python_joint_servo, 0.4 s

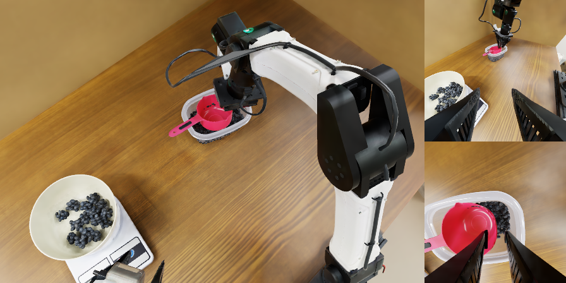R joints -15 117 91 -54 -2 12, 414 -355 81, 17 -1 -99, -44 -90 -7, 24. L joints -32 62 32 3 25 12, 250 6 206, 46 -79 -41, -86 -51 1, 51. Camera 145 -44 745, 32 -29 -90, -68 -74 0
right.servo_j([-0.260, 2.045, 1.586, -0.951, -0.033, 0.204])
right.gripper.move(0.024)
left.servo_j([-0.559, 1.086, 0.557, 0.054, 0.434, 0.201])
left.gripper.move(0.051)

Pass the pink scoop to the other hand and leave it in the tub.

right.servo_j([-0.276, 1.996, 1.653, -1.063, -0.036, 0.185])
left.gripper.move(0.052)
